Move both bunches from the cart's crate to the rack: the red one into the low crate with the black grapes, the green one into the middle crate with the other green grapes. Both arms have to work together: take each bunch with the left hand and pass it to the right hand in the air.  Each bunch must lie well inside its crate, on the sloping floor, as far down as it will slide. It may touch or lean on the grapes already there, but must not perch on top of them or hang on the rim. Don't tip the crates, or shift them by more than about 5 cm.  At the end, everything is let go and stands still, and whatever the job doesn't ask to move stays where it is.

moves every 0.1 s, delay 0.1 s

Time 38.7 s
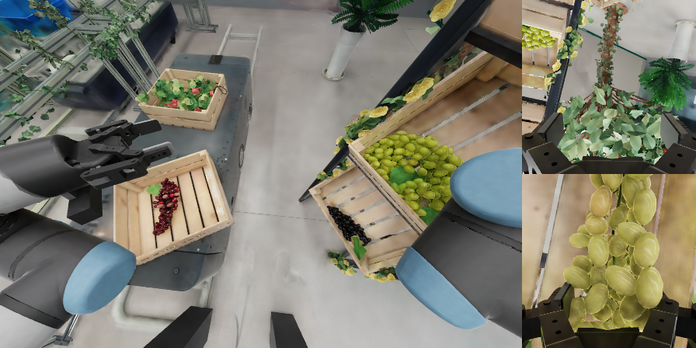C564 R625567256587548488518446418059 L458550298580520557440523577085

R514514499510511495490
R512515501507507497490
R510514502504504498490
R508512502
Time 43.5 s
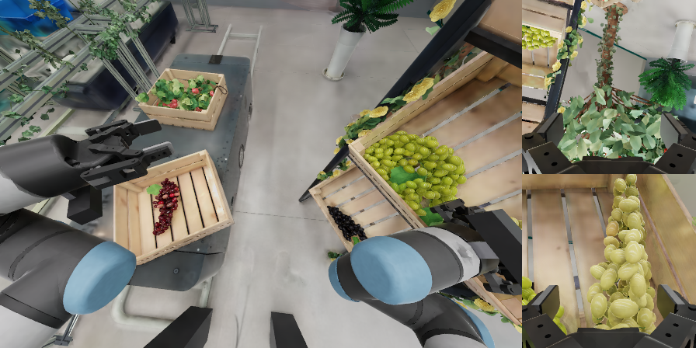C564 R613573255597520515516498401085 L458550298580520557440523577085

R495500498503499498500
R496500498503499498500
R496500498503499498500
R496499498502499498500
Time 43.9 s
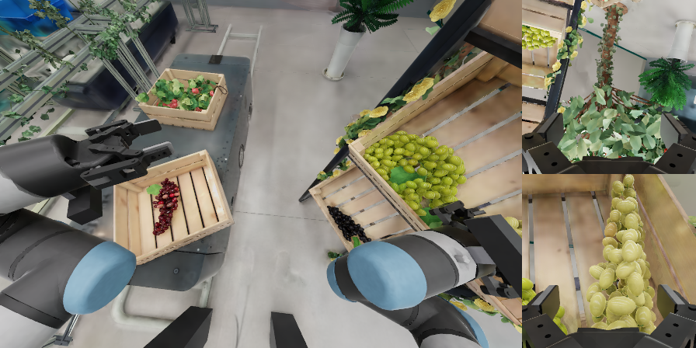C564 R612573255597518516516500401085 L458550298580520557440523577085

R496499498502499498500
R496499498502499498500
R496499498502499498500
R495499498503499498500
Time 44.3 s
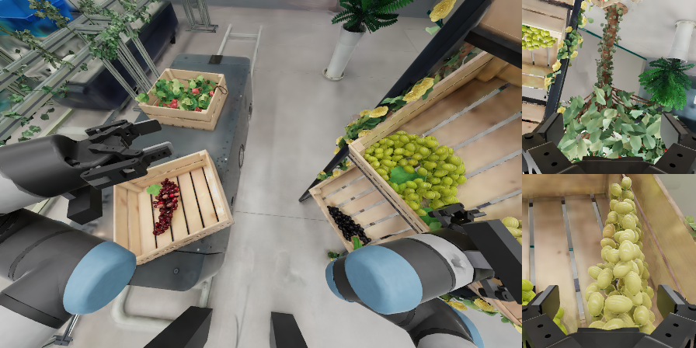C564 R611573254597516517517502401085 L458550298580520557440523577085

R495499498503499498500
R496499499
R497500500
R498500501
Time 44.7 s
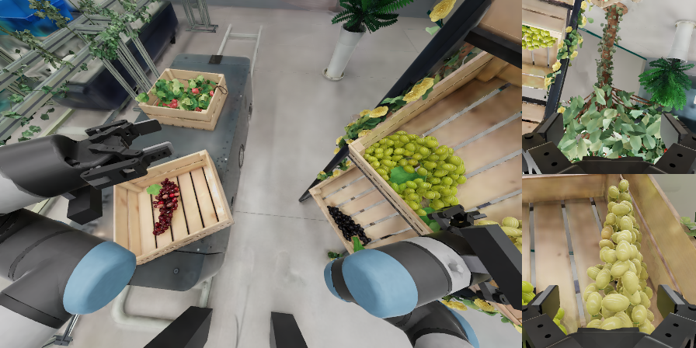C564 R611572253597514518517503402085 L458550298580520557440523577085

R498500501
R498500501
hold
hold
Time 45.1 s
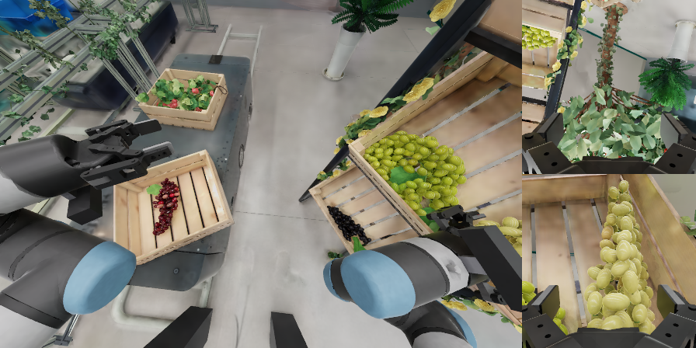C564 R610572253597513518518504402085 L458550298580520557440523577085

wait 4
L499501501501500501500
L498505502502500503500
L495510504503500506500
L492517507504499510500
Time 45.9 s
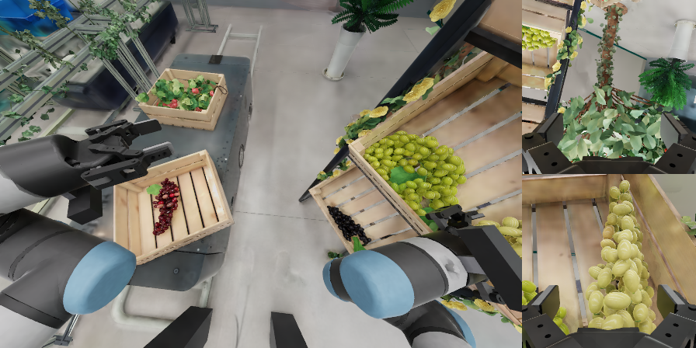C564 R610573253597513518518504402085 L458550298580521557440521577085

L488526510506499514500
L484534512507499518500
L481541513509499522500
L477548513510500526500
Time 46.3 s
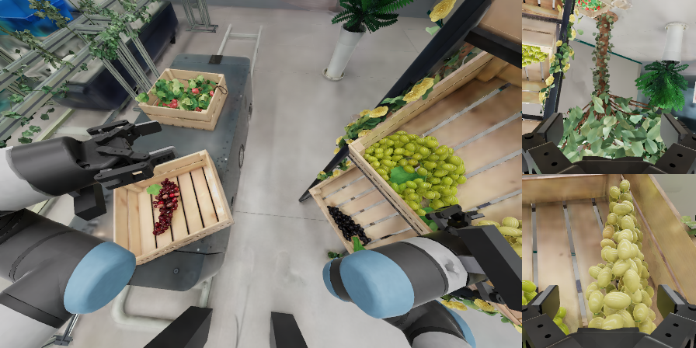C564 R610573253597513518518504402085 L456555300577526558438511577085

L474555513510501530500
L470560511510503533500
L467564510510504536500
L464568507510507538500
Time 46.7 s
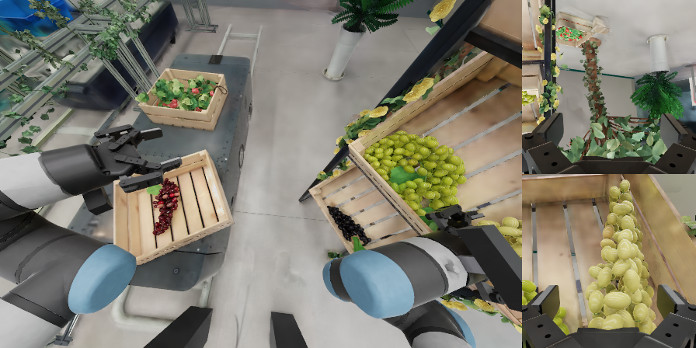C564 R610573253597513518518504402085 L450566303570538561438490578085

L462570504509509539500
L460571501508511540500
L459571497507513540500
L458570494505515540500
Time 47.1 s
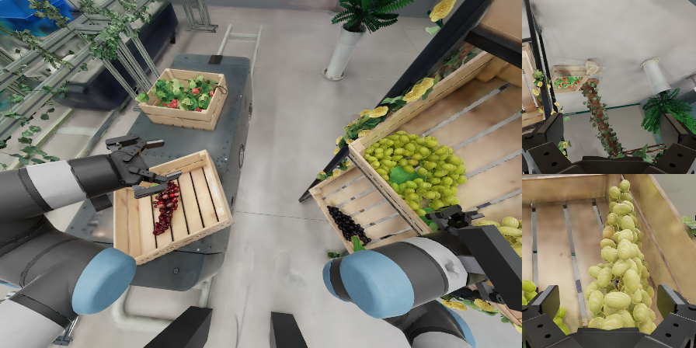C564 R610573253597513518518504402085 L442582305559553561451465579085

L458568490504516539500
L459565488502518537500
L460561485501518535500
L462556484500519532500
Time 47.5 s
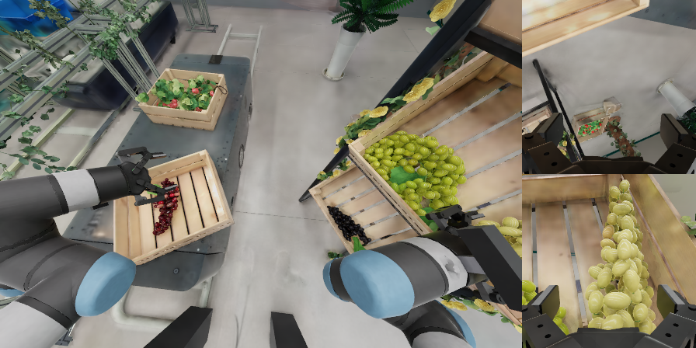C564 R610573253597513518518504402085 L432598303547568556475449582085

L465551483499518529500
L469545484499517525500
L473538485498515521500
L478531487498512517500
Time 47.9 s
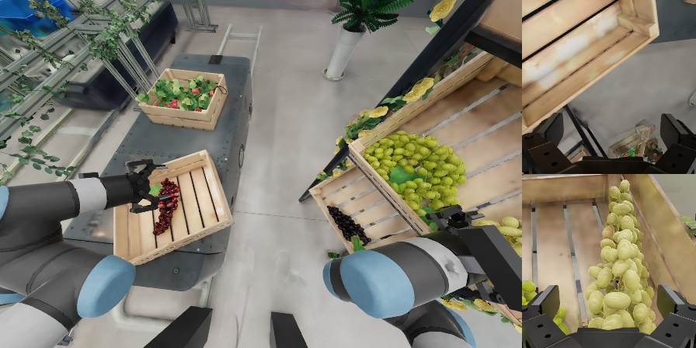C564 R610573253597513518518504402085 L424610299537578550501446584085

L483523490498509512500
L489516493499505508500
L493510496499503504500
L496507497
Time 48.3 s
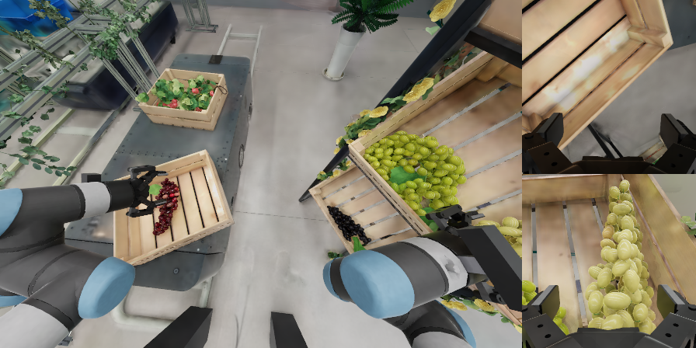C564 R610573253597513518518504402085 L420615297531583547514447584085

L497505498
L498504499
L498503499
L499502499
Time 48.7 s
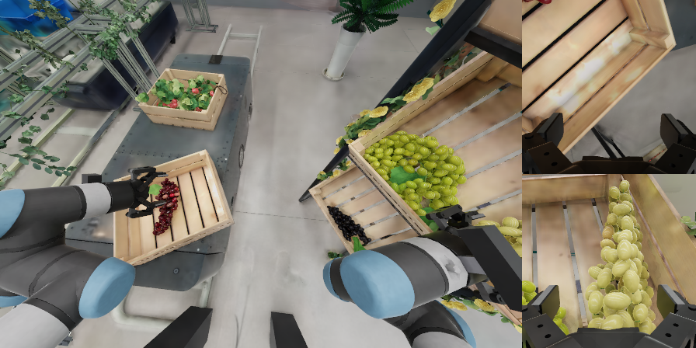C564 R610573253597513518518504402085 L419616297531583546516448584085

hold
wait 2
L500500501500501501500
L498504501500503503500
L494510502499506506500
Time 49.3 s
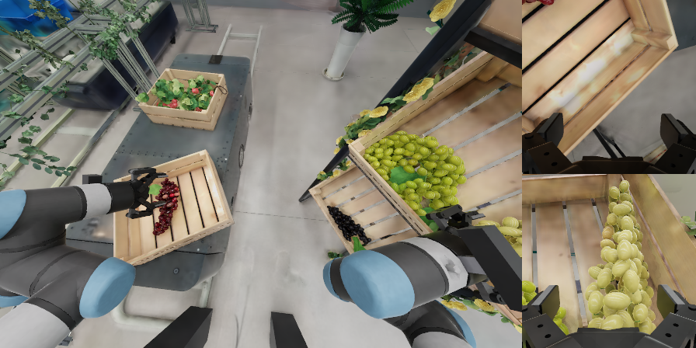C564 R610573253597513518518504402085 L419617296531583546516448584085

L490517502499509510500
L485525503498514513500
L480532503497518517500
L476538502496522519500
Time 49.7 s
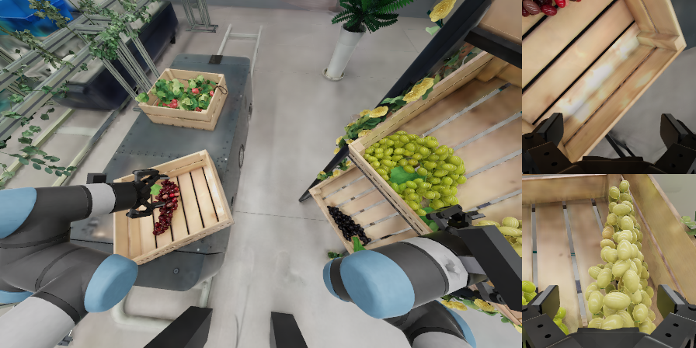C564 R610573253597513518518504402085 L417621296528586542526451583085

L472543501495526521500
L469547500494529522500
L466550498493532523500
L464552496491535522500
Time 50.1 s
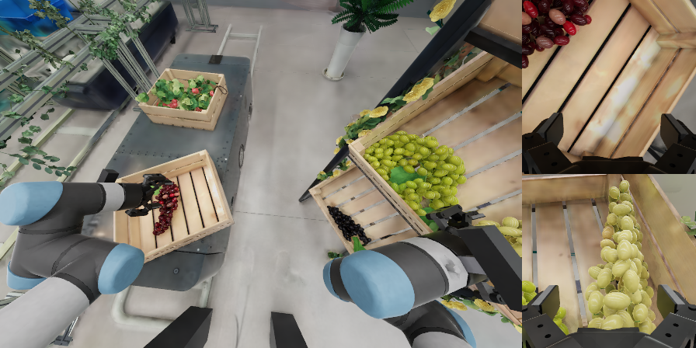C564 R610573253597513518518504402085 L411631296521592534550460577085

L463552494490537522500
L463552492489538520500
L464550490488538518500
L465547488487537516500
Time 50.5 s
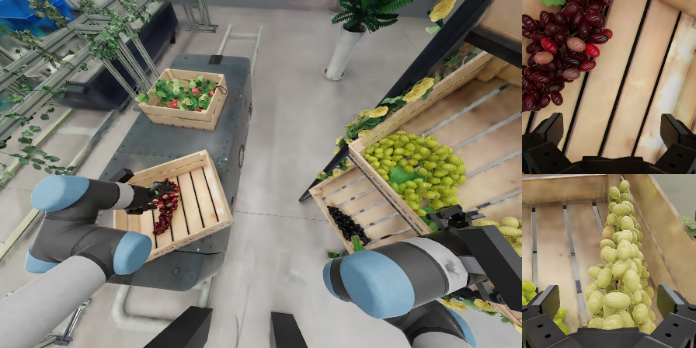C564 R610572253597513518518504402085 L402644295512597521577478560085

L467544487487536514500
L469539487487533512500
L472535488488530510500
L476529490489526508500
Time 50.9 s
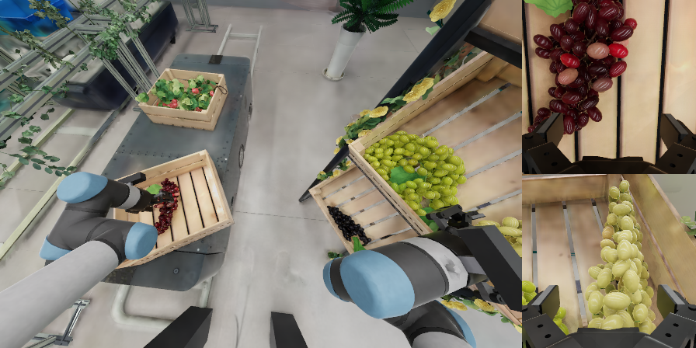C564 R610572253597513518518504402085 L394656291504600508593494536085

L480523492491521506500
L485516495494516504500
L490510497496510503500
L494505499498506502500
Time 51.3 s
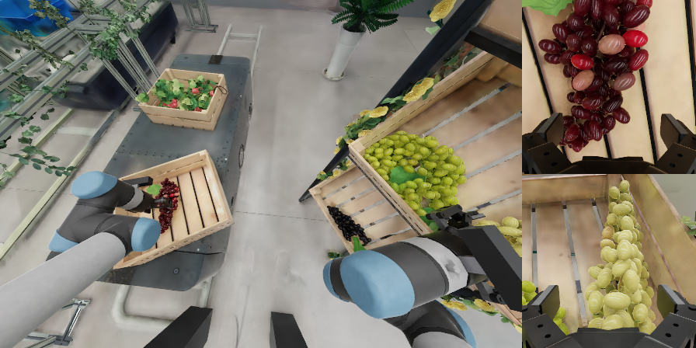C564 R610572253597513518518504402085 L389662288499600499598501518085

L497502501499503501500
L499500502
L499499502
L499499502
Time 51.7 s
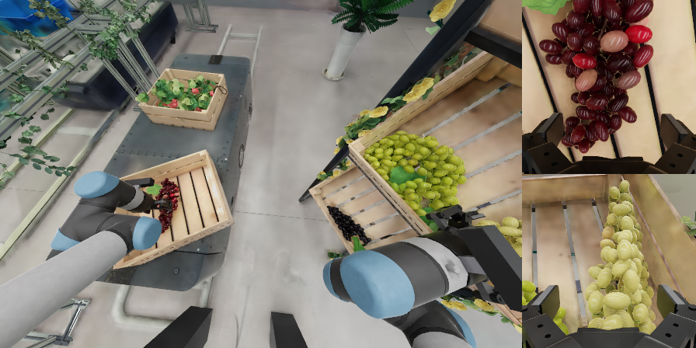C564 R610572253597513518518504402085 L388663288498600498599502514085

L499499502
L500499502
hold
hold
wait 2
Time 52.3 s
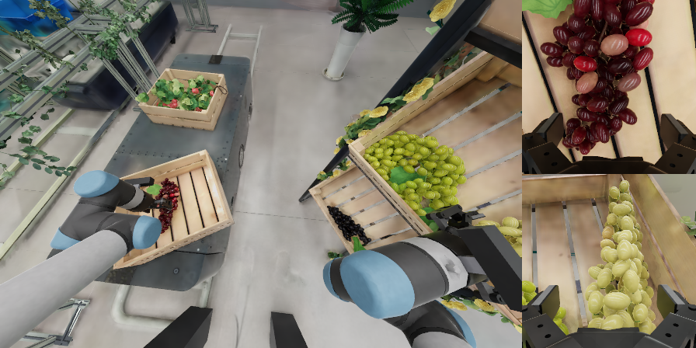C564 R610572253597513518518504402085 L388663289498600498599502514085

hold
L498506500
L496511500500501500500
L494517500
L492520501500502500500
L491522500
L493523500
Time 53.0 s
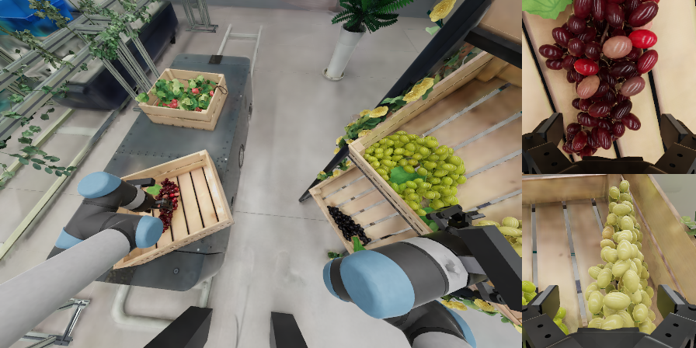C564 R610572253597513518518504402085 L387666289498600498599502514085

L494524499
L496525499
L497525498
L498526498
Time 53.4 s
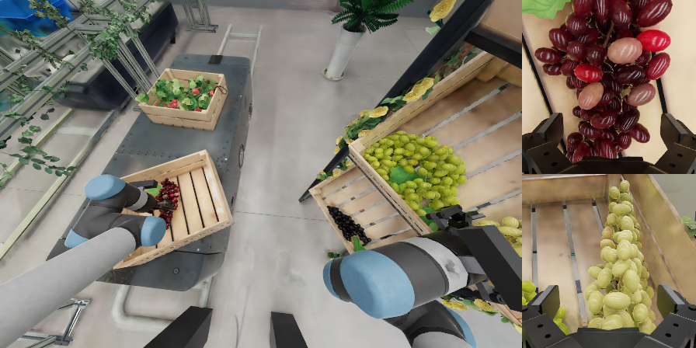C564 R610572253597513518518504402085 L386671289498600498599502513085

L499526498
L499521498
L499518498
L499515498
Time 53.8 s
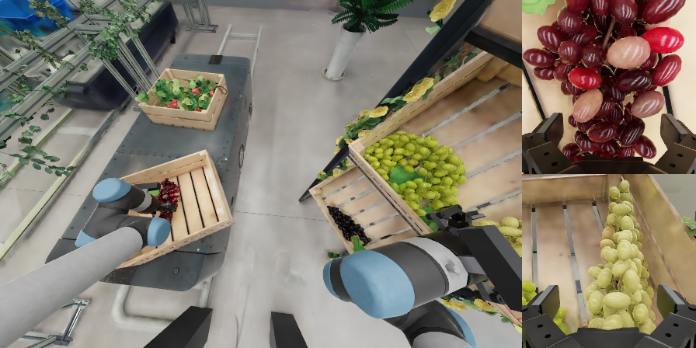C564 R610572253597513518518504402085 L385677289498600498599502513085

L499511498
L499509498
L499506498500501500460
L499504498500501500460
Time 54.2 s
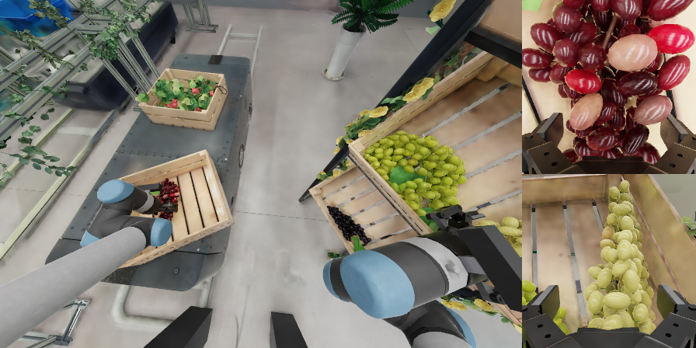C564 R610572253597513518518504402085 L385680289498600498599502513085

L499503498500501500460
L499502498
L499502498500500500460
L500502497500500500460
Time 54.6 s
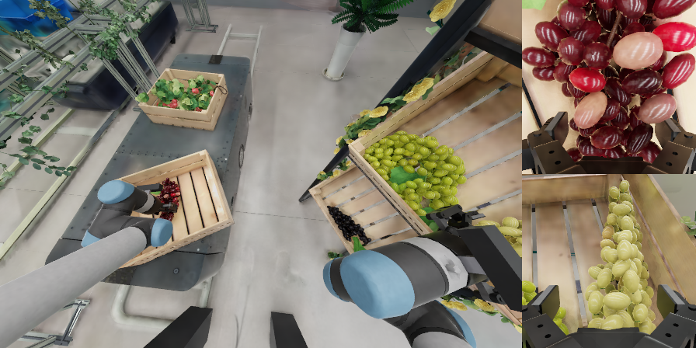C564 R610572253597513518518504402085 L385680289498600498599503512076

L500502497499500500460
L500502497499500500460
L500501497
L500501497
L500501497
L500501498
L500500498
L500498498
L500493498
L500487498
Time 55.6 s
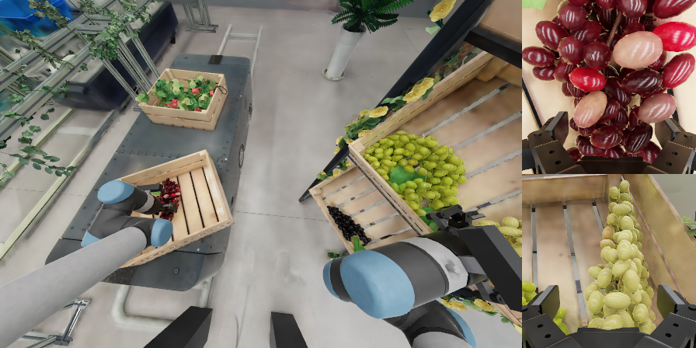C564 R610572253597513518518504402085 L385680289498600498599503512075

L500481498
L500477499500500500460
L500474499500500500460
L500473500501500500460
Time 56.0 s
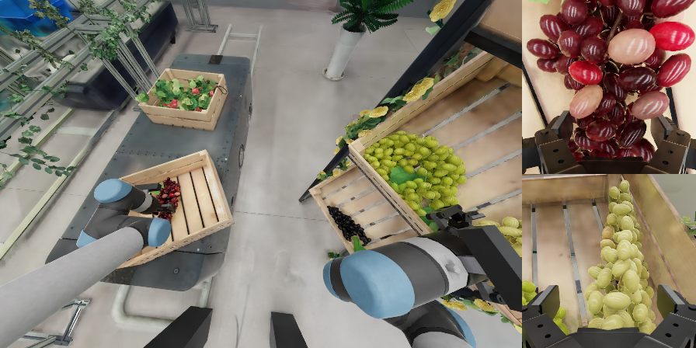C564 R610572253597513518518504402085 L385677289498600497599503512067

L500472500501500500460
L500472501501500500460
L500477501501500500460
L500481501
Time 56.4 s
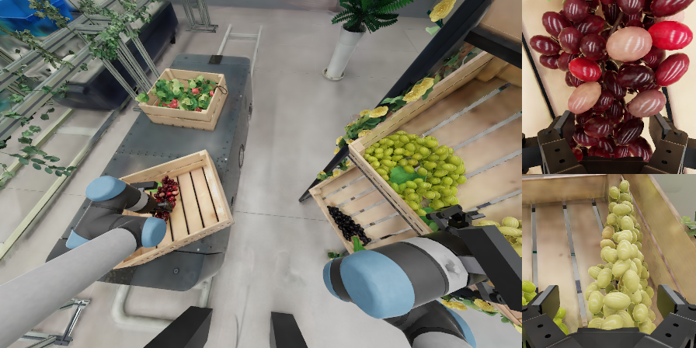C564 R610572253597513518518504402085 L385671288498600498599503512065

L500485502
L500489502
L500491503
L500493503
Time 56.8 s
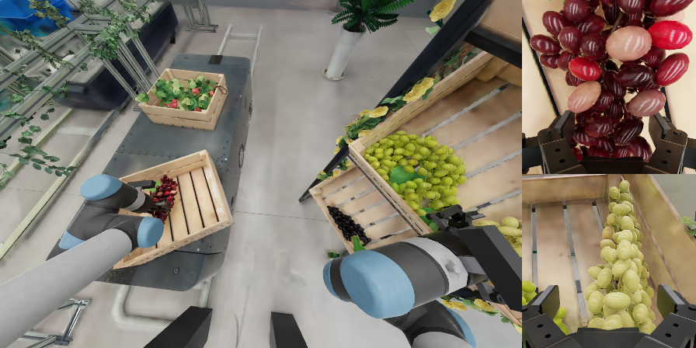C564 R610572253597513518518504402085 L385668288498600498599503512064

L500494503
L500495502
L500495502
L500496502
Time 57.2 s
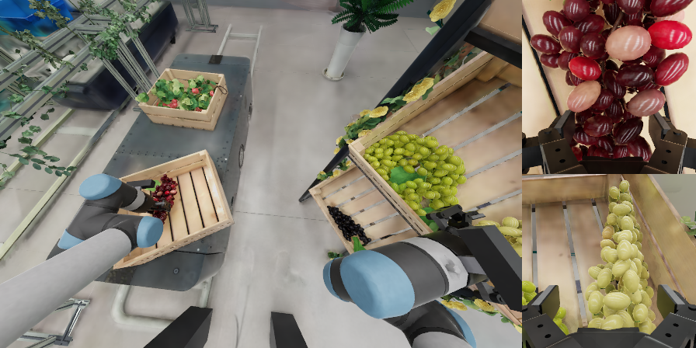C564 R610572253597513518518504402085 L385668288498600498599503512064

L500497502
L500498501
hold
hold
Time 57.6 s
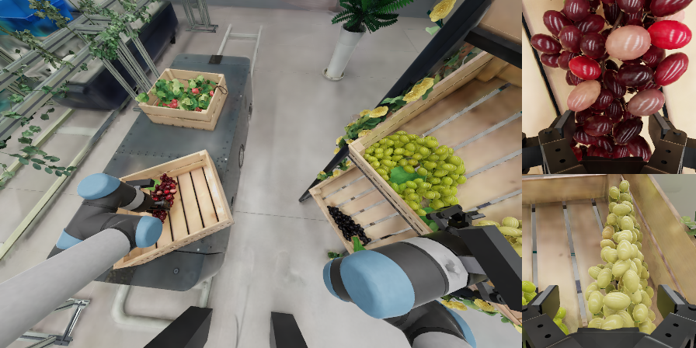C564 R610572253597513518518504402085 L385667289498600499599503512064

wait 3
L501500499499501499490
L505497499500504497490
L512493499500508495490
L520487499501513491490
L529481499502518488490
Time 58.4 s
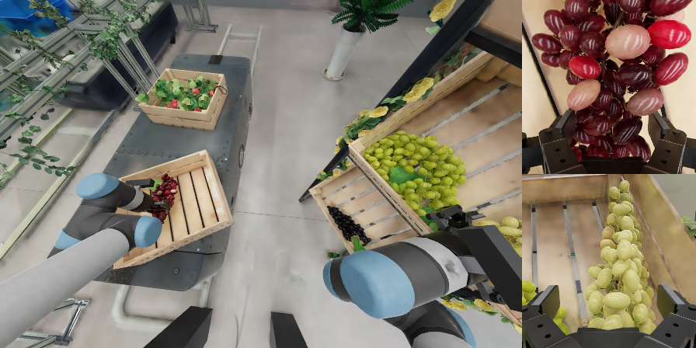C564 R610572253597513518518504402085 L386666289499600498600501509063

L538474498503524485490
L545468497505529482490
L552461495507533479490
L558455493510537477490
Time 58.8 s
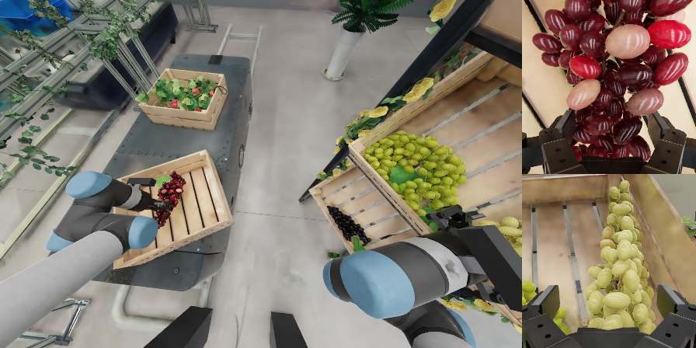C564 R610572253597513518518504402085 L394660289511599500599489491063

L562449492512540475490
L565443489515543474490
L566437487518544473490
L566433485521545473490
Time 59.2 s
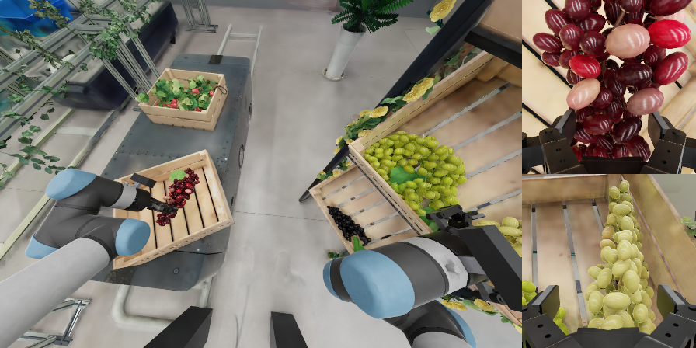C564 R610572253597513518518504402085 L408649287531595502587473459063

L565429483524545473490
L563426481526544473490
L560425479527542473490
L556425477528539474490
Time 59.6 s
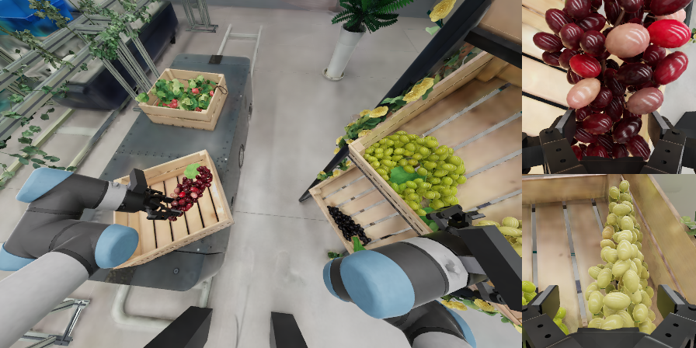C564 R610572253597513518518504402085 L423632284553585503558467425063

L551426476528536475490
L545430476528533477490
L540435476527529479490
L534441477525526481490
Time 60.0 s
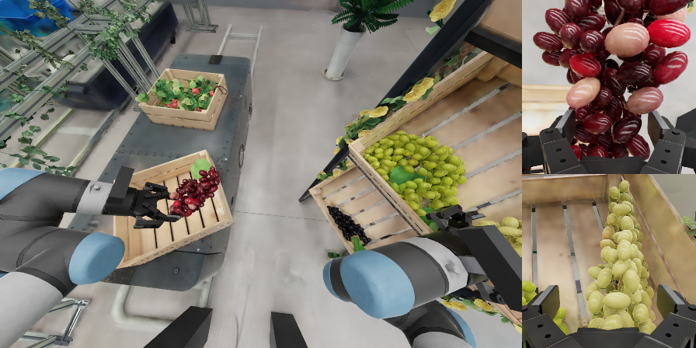C564 R610572253597513518518504402085 L435614279570571502525478406063

L528449479522521484490
L522459483518517487490
L516471487513512490490
L511482491508508493490
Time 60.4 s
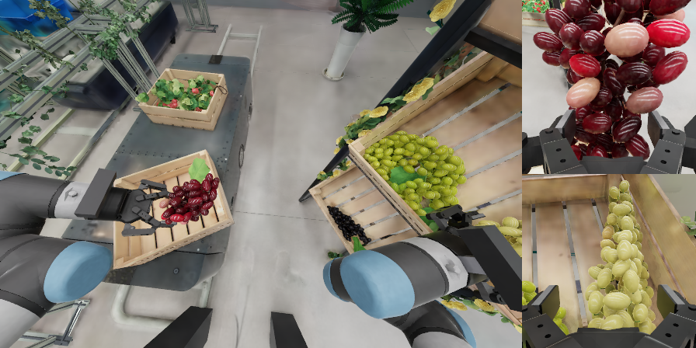C564 R610572253597513518518504402085 L442601274580560501505495400063

L507490494504505496490
L504495496502502498490
L503498497
L502499498
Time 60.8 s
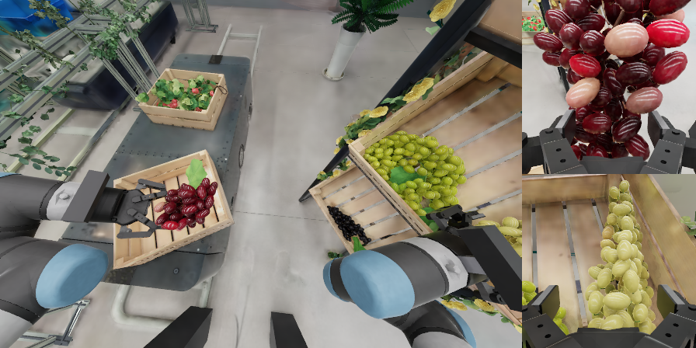C564 R610572253597513518518504402085 L444598273582557500500500400063

L502500498
L502500498
hold
hold
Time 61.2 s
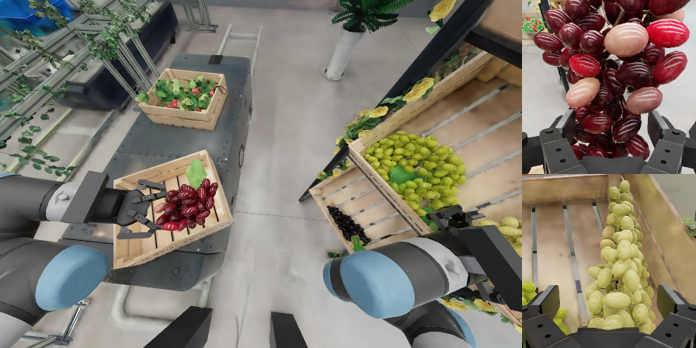C564 R610572253597513518518504402085 L444598273582557500500500400063

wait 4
R500499503501499500500
R498497509506497500500
R494493519513493500500
R489487532522488500500
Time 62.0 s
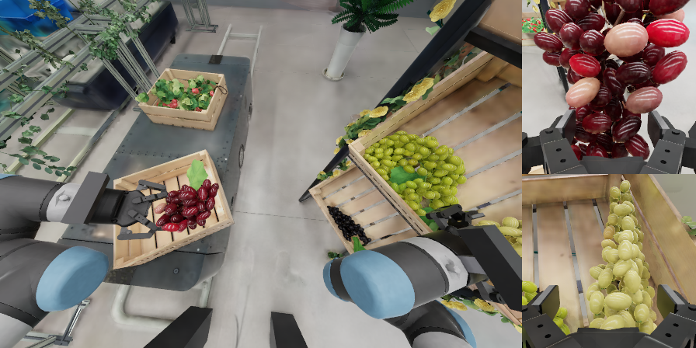C564 R610572254597513519519505402085 L445598272582557500500500400062

R483481545530483499500
R475473557539477499500
R465465566546472499500
R453456571552466500500
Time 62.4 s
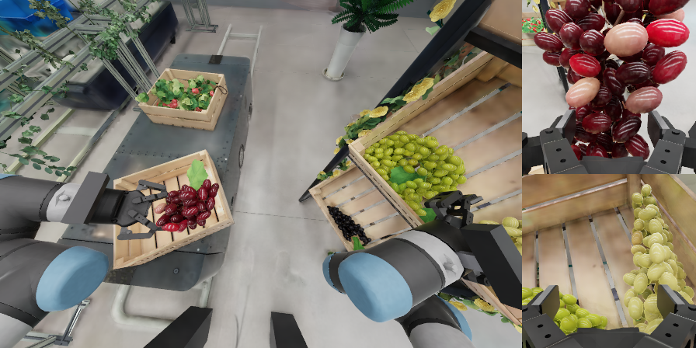C564 R607568263594506534531527409085 L445598272582557500500500400062

R440448572557460500500
R425441569560454500500
R410437562561448500500
R395436551560443499500
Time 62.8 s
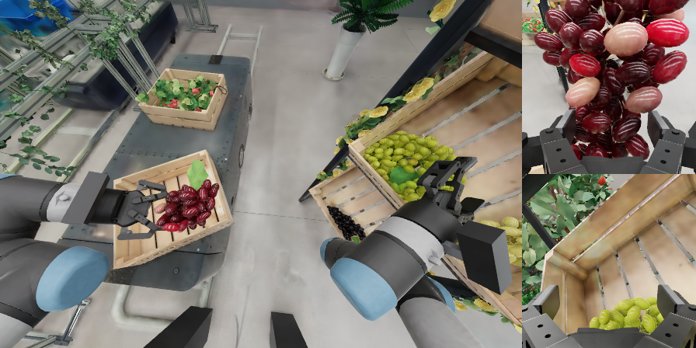C564 R594556281579484559555562444085 L445598272582557500500500400062

R414451534545455498500
R404455522543451497500
R393461510540447495500
R376467499541440492500
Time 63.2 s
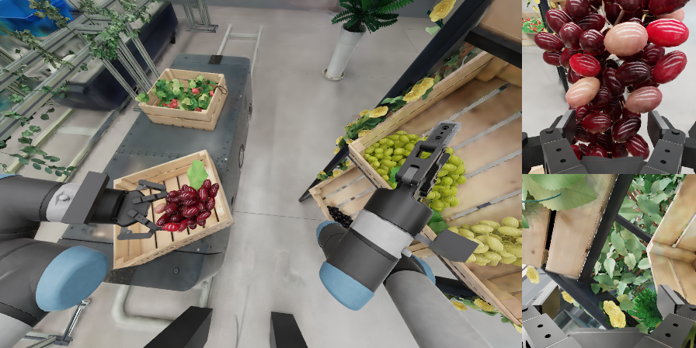C564 R572543291550453573568574501085 L444598272582557500500500400062

R398477495531452492500
R390488485529449489500
R384501475526448486500 L500500500500500500460
R374516466524444482500 L500500500500500500460
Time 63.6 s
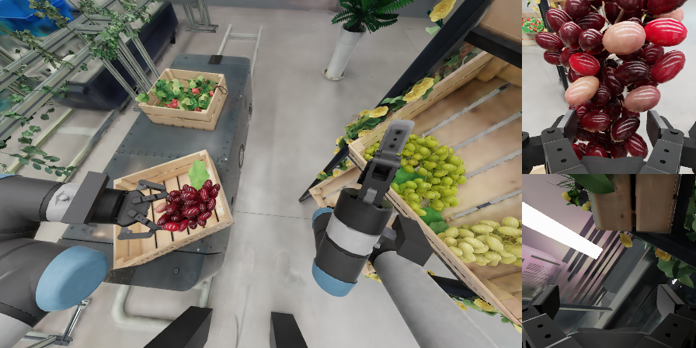C564 R545535290514429569560562551085 L444598272582557500500500400061

R399518471518455484500 L500500500500500500460
R398532466515455481500
R400546464512457478500
R397560462510457474500
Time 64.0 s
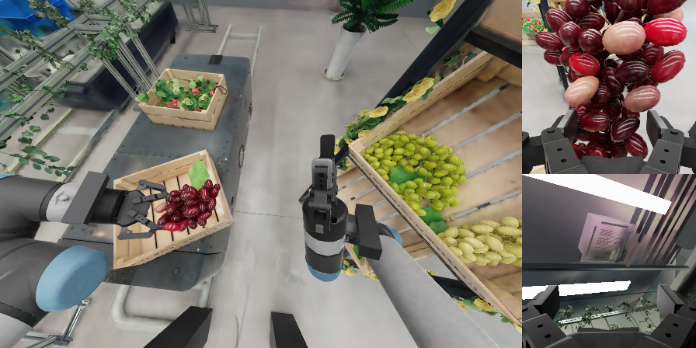C564 R519539283477419554540543581085 L444598272582557500500500400061

R399573462508458472500
R407582466506462470500
R418585472503468471500
R431583478502474473500
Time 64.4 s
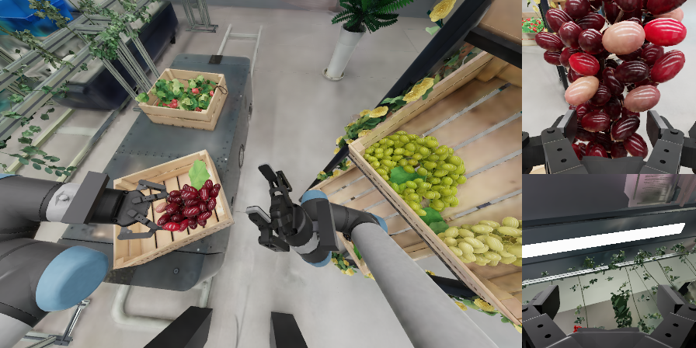C564 R495554274444424534517530594085 L444598272582557500500500400061

R445575484501480476500
R458563490500485480500
R471547494500490486500
R482531497500494491500
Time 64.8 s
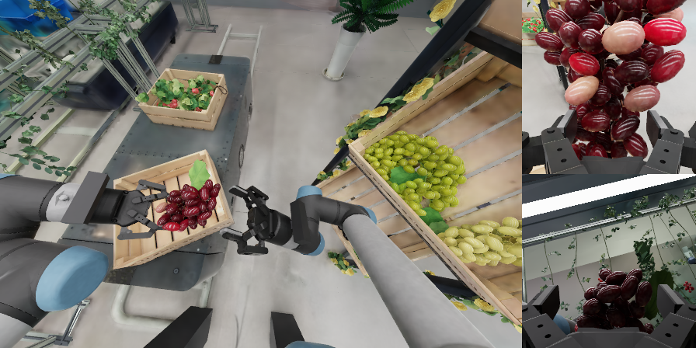C564 R480571269424438521505526596085 L444598272582557500500500400061

R489519499500497495500
R494511499500498497500
R497506500
R498504500
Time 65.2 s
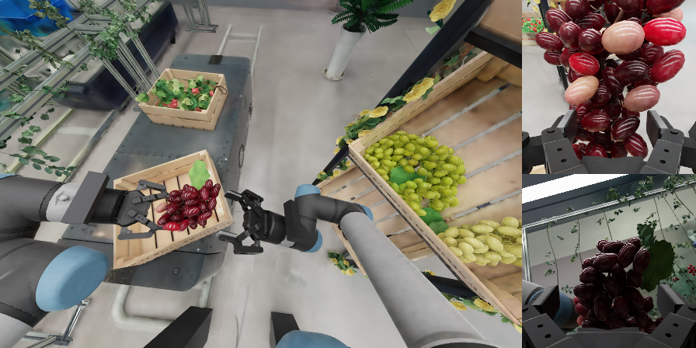C564 R477577269420442518503526596085 L444598272582557500500500400061

R499503500
R499502500
hold
hold
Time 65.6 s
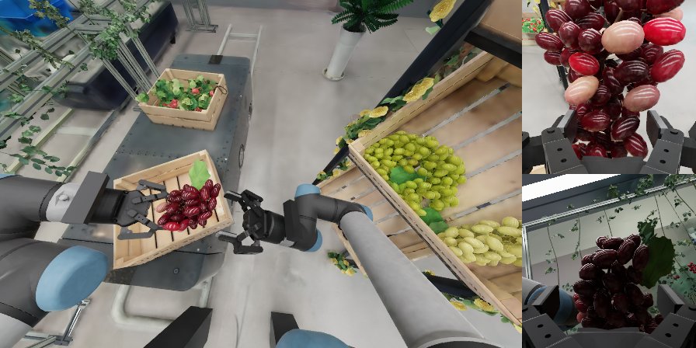C564 R477578269420443517502526596085 L444598272582557500500500400061

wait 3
R495496501500501501500
R490493503500501503500
R487491504500501503500
R484489504500501503500
R483487505
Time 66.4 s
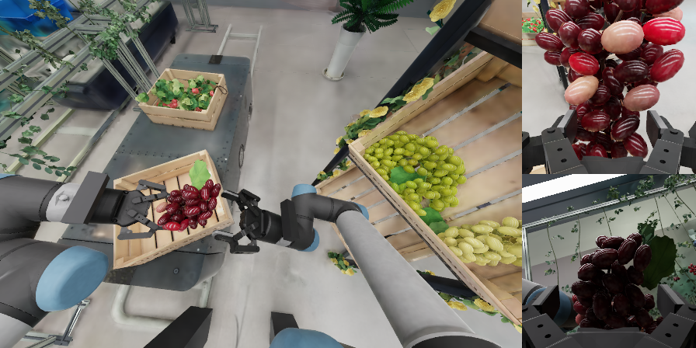C564 R475577269421442518502526596085 L444598272582557500500500400060

R482486505
R481485505
R481484505
R481484505
